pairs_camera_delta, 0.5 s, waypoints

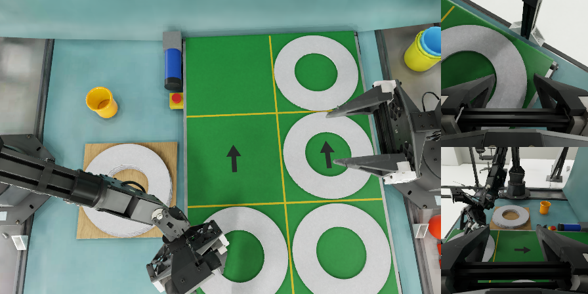R 179 -14 519, -99 10 11, -6 -96 26, 67. L -30 257 672, 39 75 54, -83 54 -15, 58. Camera 769, -1 -28 -96

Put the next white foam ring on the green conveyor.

R: position x=+0 y=+0 z=-1 rotation rx=-0.1 ry=-0.1 rz=+0.0 | L: position x=-50 y=-34 z=-10 rotation rx=-0.3 ry=+0.0 rz=-5.3 grip=+1
